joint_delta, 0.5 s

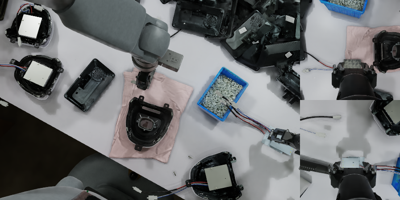R joints 46 57 -139 89 -32 28 -9, 438 -369 15, 0 1 -100, -1 100 1, 87. L joints -39 -81 123 -91 -92 31 16, 432 93 16, 0 0 -100, -99 -13 0, 69. Camera 192 -46 950, 19 10 -98, 48 -88 0

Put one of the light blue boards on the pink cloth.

R487508496489503495506501 L500500500500500500500460
